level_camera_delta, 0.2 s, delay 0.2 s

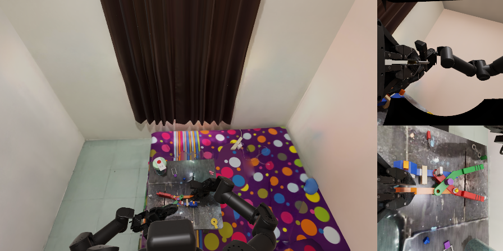R 55 1297 477, -50 87 -3, -5 0 100, 16. L -49 1169 363, 92 -27 28, 37 84 -40, 10. Camera 1335, 2 76 65, 100 -2 0

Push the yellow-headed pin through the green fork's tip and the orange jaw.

R500500500500500500484 L504492532549523517490
